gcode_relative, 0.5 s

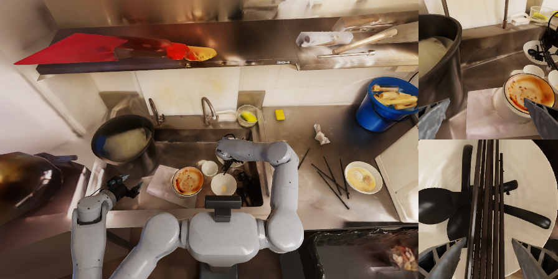R 501 -71 99, 29 -18 -94, -53 -85 1, 47. L 259 395 334, 76 -34 -56, -40 -92 1, 78. Camera -157 21 1302, 55 3 -83, 1 -100 -3

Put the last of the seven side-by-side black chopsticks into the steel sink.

T1 G91 G1 X-15.0 Y-61.8 Z91.2 A-0.1 B0.0 C-0.7 S24.8
